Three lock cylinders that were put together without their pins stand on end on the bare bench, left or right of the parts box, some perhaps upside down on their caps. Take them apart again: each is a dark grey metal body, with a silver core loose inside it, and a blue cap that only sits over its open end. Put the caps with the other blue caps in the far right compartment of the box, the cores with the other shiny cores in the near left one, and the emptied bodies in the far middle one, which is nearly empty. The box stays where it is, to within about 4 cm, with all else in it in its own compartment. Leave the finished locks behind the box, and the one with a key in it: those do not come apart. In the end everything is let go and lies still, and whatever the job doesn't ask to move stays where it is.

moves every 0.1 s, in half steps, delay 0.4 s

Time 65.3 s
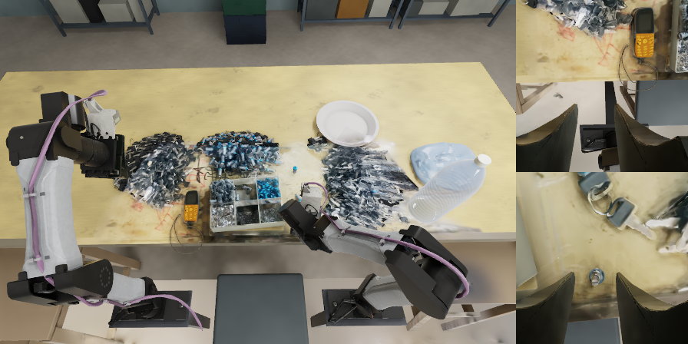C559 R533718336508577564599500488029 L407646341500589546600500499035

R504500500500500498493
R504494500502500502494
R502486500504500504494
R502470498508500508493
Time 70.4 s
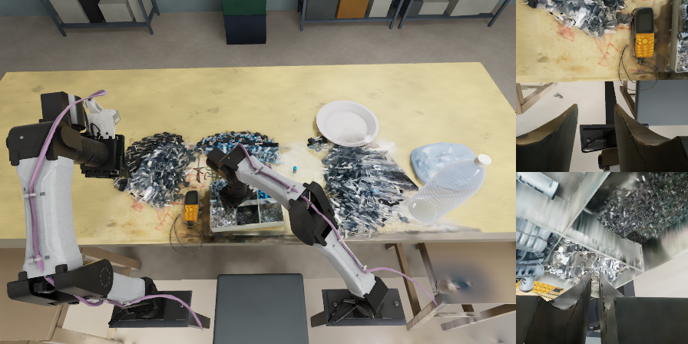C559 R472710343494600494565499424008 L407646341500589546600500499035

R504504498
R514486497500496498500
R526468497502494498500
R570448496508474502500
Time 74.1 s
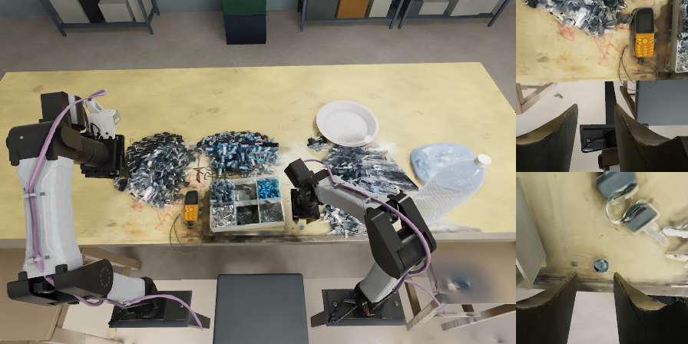C559 R532717337496599515600503502034 L407646341500589546600500499035

R504522492492500494500
R504520492492500496500
R502520492492500496500
R502520492492500496500
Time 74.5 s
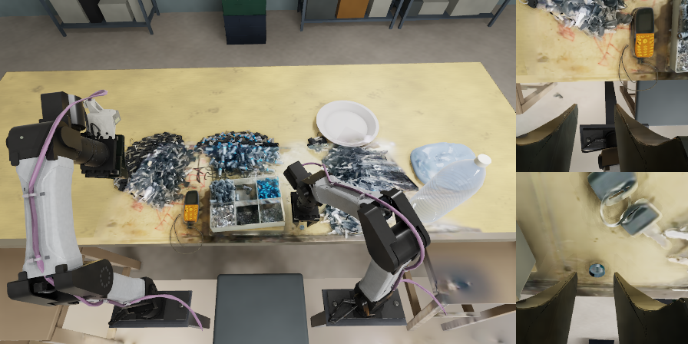C559 R533719336498599511600501502034 L407646341500589546600500499035

R502520492492500496500
R502514494494500496500
R500506498
hold
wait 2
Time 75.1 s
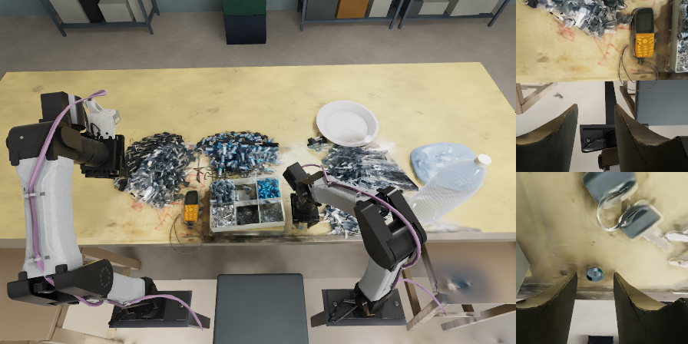C559 R533722335500600509600500502034 L407646341500589546600500499035

R498500500500500500476
R496500502500500500476
R498500500500500500486
R496500500500500502494
R496500500500500502494
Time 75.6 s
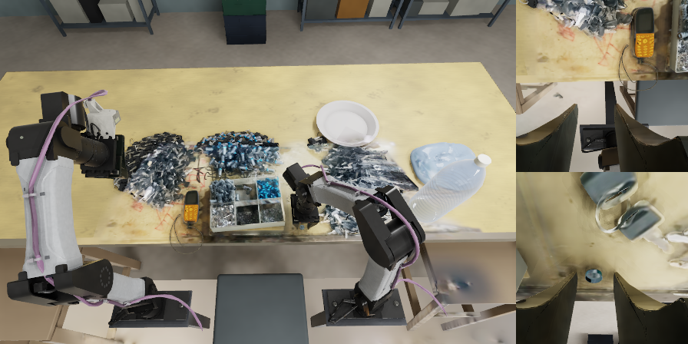C559 R533722335501600508600499502029 L407646341500589546600500499035

R496500500500500502494
R496490500504500504504
R496480500508500506500
R498460500515500509500
R498440500521500513500
R498430502523500515500
R498436502523500515500
R502462496513500509500
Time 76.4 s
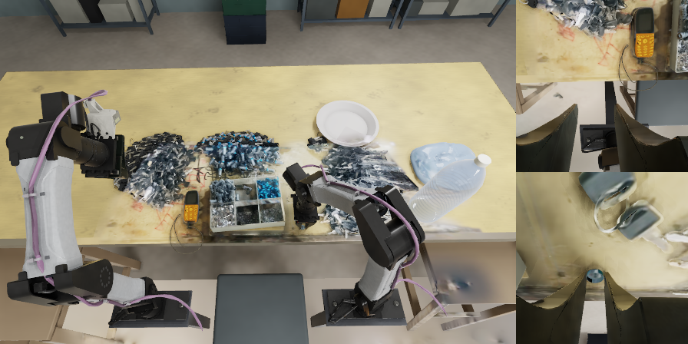C559 R534722335501600508600499502017 L407646341500589546600500499035

R504480492506500506500
R502488492
R502490492
R502488494
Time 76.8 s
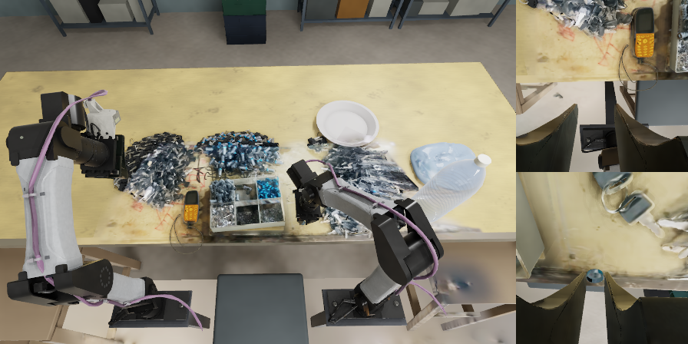C559 R533713336495598518600505502017 L407646341500589546600500499035

R502488494
R500488496
R500492498
hold
hold
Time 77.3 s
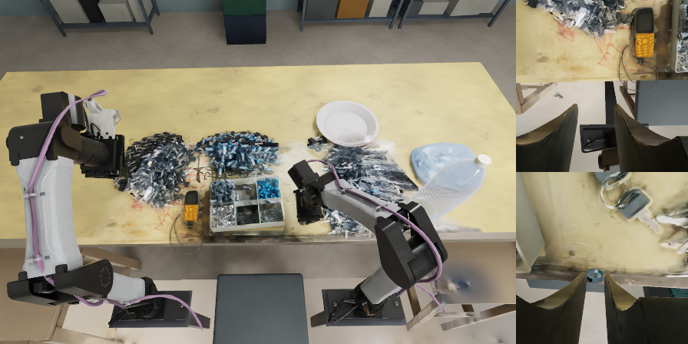C559 R533713335494598519600506502017 L407646341500589546600500499035

hold
hold
hold
R489488513502496500500
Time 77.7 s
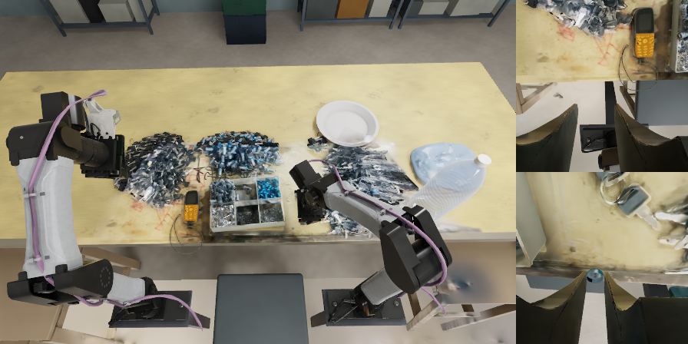C559 R533711335493598521600506502017 L407646341500589546600500499035

R477476523504492500500
R447456555512478499500
R418444584518464499500
R399456603520450497500
R395470608522446493500
R399496605522444491500
R401516599521446489500
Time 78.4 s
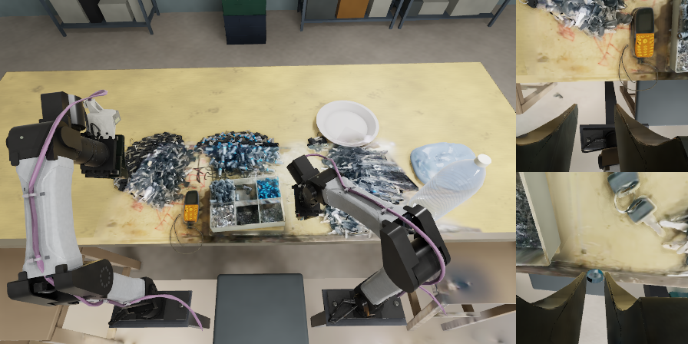C559 R529706340490596524599508507017 L407646341500589546600500499035

R424544580517454489500
R443564561516462491500
R472562534508476492500
R485554517504486492500
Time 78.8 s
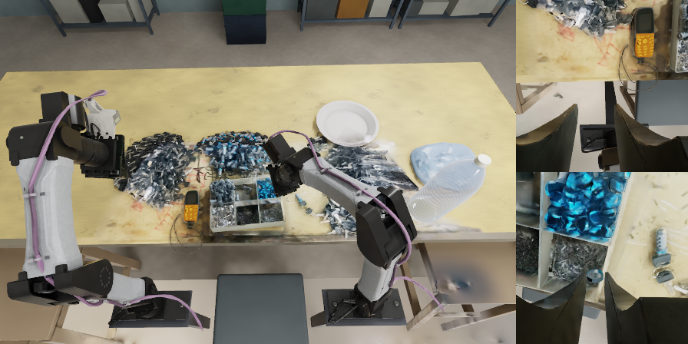C559 R511700357482593533594507533017 L407646341500589546600500499035

R492538504500492492500
R496532498498494492500
R498534496496494492500
R500534496496496492500
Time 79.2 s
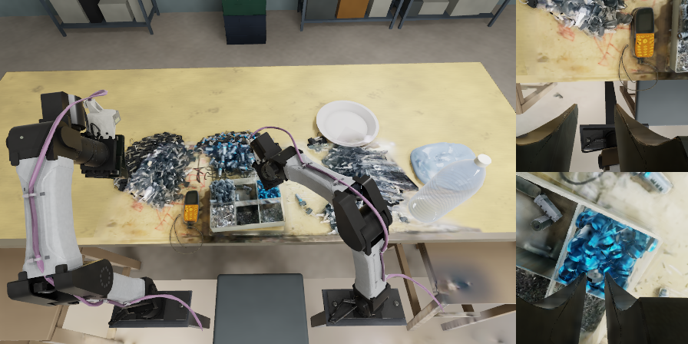C559 R503707366477590537588502548017 L407646341500589546600500499035

R500534496496496492500
R498534496496496492500
R500528498496498494500
R500514500
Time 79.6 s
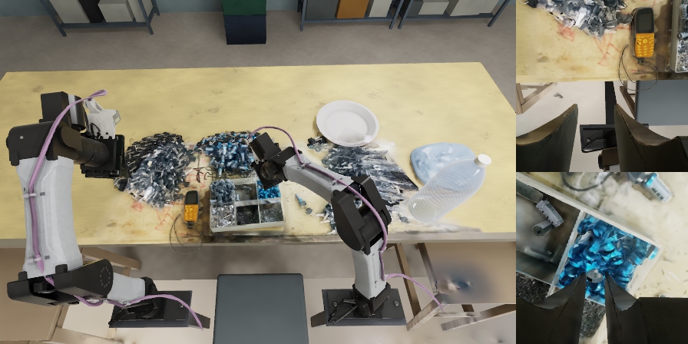C559 R502707367477589538587502550017 L407646341500589546600500499035

hold
R500496504
R498496504
R498496504
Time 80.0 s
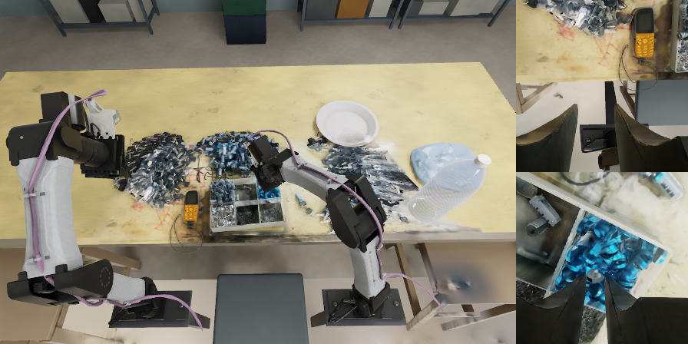C559 R502712366478591535586501551017 L407646341500589546600500499035

R498496502
R498496502
R498496502
R498496502
R498496502
R498496502
R498496502502500500514
R498496502502500500512
R498496502502500500508
R498496502
